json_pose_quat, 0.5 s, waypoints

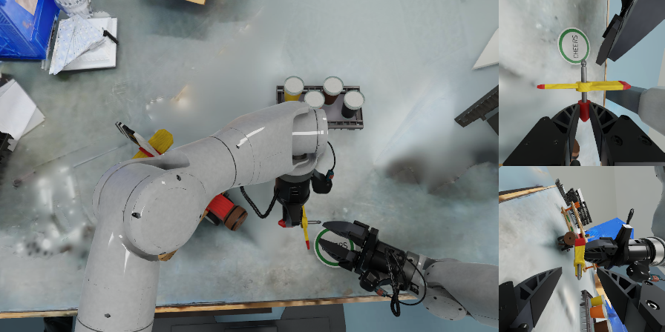R 278 -177 142, 49 85 -19, 42 -4 91, 59. L 310 -91 137, -42 0 -91, -91 0 42, 20. Camera 120 6 1026, 34 -2 -94, -5 -100 0
{"right": {"position": [0.278, -0.177, 0.142], "rotation": [0.042, 0.339, 0.692, 0.636], "gripper": 0.059}, "left": {"position": [0.310, -0.091, 0.137], "rotation": [0.153, 0.689, -0.691, -0.155], "gripper": 0.020}}

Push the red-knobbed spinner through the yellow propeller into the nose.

{"right": {"position": [0.273, -0.186, 0.143], "rotation": [0.041, 0.339, 0.693, 0.635], "gripper": 0.060}, "left": {"gripper": 0.000}}
